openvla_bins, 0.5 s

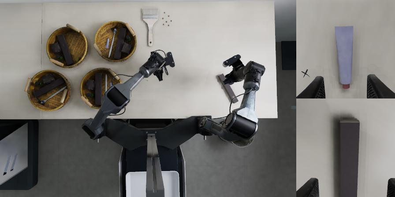R 439 -114 1010, 3 2 100, 88 -48 -1, 56. L 49 -172 1107, 3 1 100, 28 96 -2, 35. Camera 1146, -1 -4 -100

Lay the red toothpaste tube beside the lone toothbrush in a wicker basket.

128 128 128 128 128 128 144 128 128 139 125 124 128 92
